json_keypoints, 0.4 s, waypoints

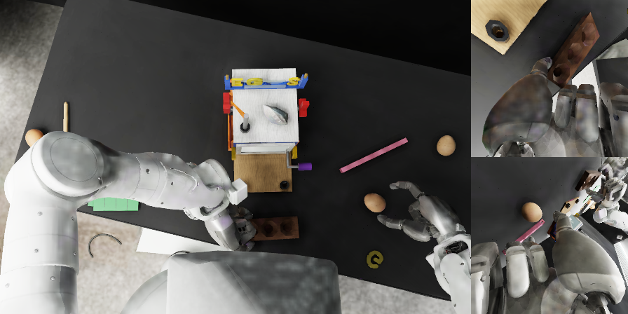R 358 -311 65, 2 61 -79, -96 24 16, 71, tips -57 -55 200, -55 -142 201, -24 -78 96, -5 -82 91, 16 -87 80. L 224 2 26, 18 -71 -68, -96 -29 5, 52, tips -50 65 199, -50 128 200, -25 77 99, -5 79 94, 14 83 85. Camera 245 48 1012, 15 4 -99, 24 -97 0
{"right": {"points": [355.1, -385.2, 159.9, 401.5, -322.3, 58.0, 313.9, -300.6, 72.6], "thumb": [-56.8, -55.4, 200.3], "index": [-55.0, -141.7, 200.6], "middle": [-24.3, -77.7, 96.4], "ring": [-4.6, -81.7, 91.3], "little": [16.1, -87.3, 80.4]}, "left": {"points": [202.7, 87.9, 107.0, 189.9, -7.8, 27.3, 258.7, 12.6, 24.0], "thumb": [-50.2, 65.1, 199.5], "index": [-49.5, 128.3, 199.7], "middle": [-25.4, 76.8, 99.3], "ring": [-5.3, 79.3, 94.0], "little": [13.6, 82.9, 84.6]}}

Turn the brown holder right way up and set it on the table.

{"right": {"points": [354.8, -384.8, 160.6, 402.2, -322.3, 58.4, 312.6, -299.9, 73.4], "thumb": [-56.3, -56.6, 200.3], "index": [-54.8, -141.1, 200.6]}, "left": {"points": [202.9, 88.0, 103.0, 200.4, -4.7, 22.8, 248.2, 9.5, 20.6], "thumb": [-50.1, 65.1, 199.5], "index": [-49.4, 128.1, 199.7]}}
